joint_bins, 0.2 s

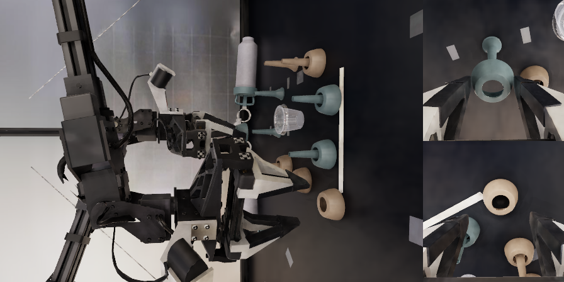R joints -2 45 -34 0 79 -61, 14 88 54, 0 0 -100, 50 87 0, 54. L joints 23 34 -20 0 76 38, 203 0 80, 0 1 -100, -97 26 0, 36. Camera -311 7 198, 99 2 -14, -14 0 -99

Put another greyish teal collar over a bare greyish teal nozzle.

128 129 128 128 127 128 235 128 128 129 128 127 128 112
